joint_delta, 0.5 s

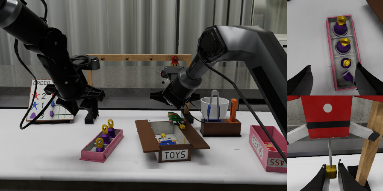R joints 22 139 -95 49 -30 -36, 622 -132 86, 95 -3 -30, -3 -100 0, 11. L joints -28 96 -57 8 24 -15, 360 109 116, 50 -18 -85, -34 -94 0, 50. Camera -271 -71 323, 97 5 -25, 5 -100 0

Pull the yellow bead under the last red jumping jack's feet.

R500485505518512480519 L500500500500500500501
